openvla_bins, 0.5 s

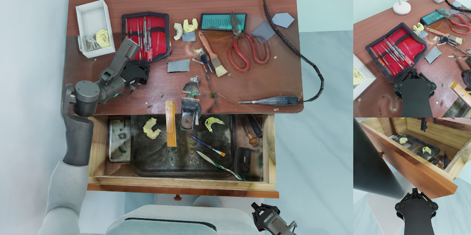R 242 274 994, -48 -48 74, 71 -70 1, 0. L -91 -159 1001, 54 -43 72, 77 60 -21, 0. Camera 952, -14 -16 -98

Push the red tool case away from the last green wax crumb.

128 128 128 128 128 128 0 128 111 130 128 128 128 0
